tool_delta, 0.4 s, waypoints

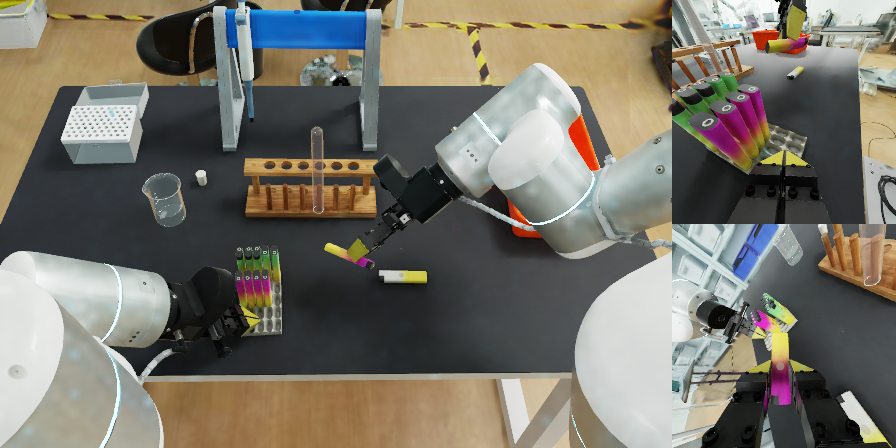R 43 760 562, -72 61 -31, 31 70 64, 21. L -124 839 481, 63 71 32, 44 1 -90, 0. Camera 859, 1 78 63, 100 -1 0

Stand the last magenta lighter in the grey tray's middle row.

R510495527503509549488
